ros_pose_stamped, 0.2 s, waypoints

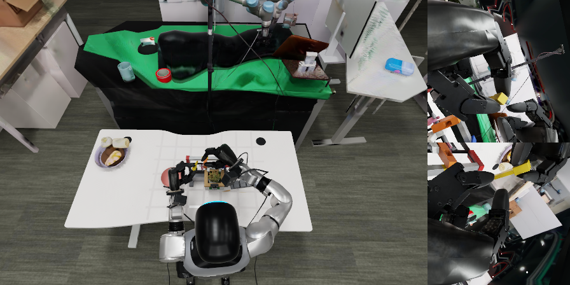R 323 21 325, 1 89 -46, 51 39 77, 15, tips -8 76 126, 2 100 124, -44 50 62. L 301 62 321, 36 -92 13, -52 -31 -80, 10, tips -14 -79 123, -12 -99 123, -52 -47 58. Camera -146 11 1138, 57 -3 -82, -7 -100 -1
right_pose: {position: {x: 0.3233, y: 0.0206, z: 0.3248}, orientation: {x: -0.227, y: -0.824, z: -0.502, w: 0.135}}
right_gripper: {position: 0.0154}
right_thumb: {thumb_x: -0.0081, thumb_y: 0.0759, thumb_z: 0.1260}
right_index: {index_x: 0.0015, index_y: 0.1005, index_z: 0.1240}
right_middle: {middle_x: -0.0437, middle_y: 0.0504, middle_z: 0.0620}
left_pose: {position: {x: 0.3006, y: 0.0624, z: 0.3210}, orientation: {x: 0.320, y: -0.578, z: 0.744, w: 0.100}}
left_gripper: {position: 0.0099}
left_thumb: {thumb_x: -0.0135, thumb_y: -0.0794, thumb_z: 0.1233}
left_index: {index_x: -0.0116, index_y: -0.0987, index_z: 0.1230}
left_middle: {middle_x: -0.0516, middle_y: -0.0473, middle_z: 0.0584}

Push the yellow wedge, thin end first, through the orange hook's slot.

right_pose: {position: {x: 0.3238, y: 0.0183, z: 0.3271}, orientation: {x: -0.227, y: -0.821, z: -0.506, w: 0.138}}
right_gripper: {position: 0.0221}
right_thumb: {thumb_x: -0.0081, thumb_y: 0.0764, thumb_z: 0.1259}
right_index: {index_x: 0.0016, index_y: 0.1001, index_z: 0.1239}
left_gripper: {position: 0.0000}
left_index: {index_x: -0.0117, index_y: -0.0990, index_z: 0.1230}
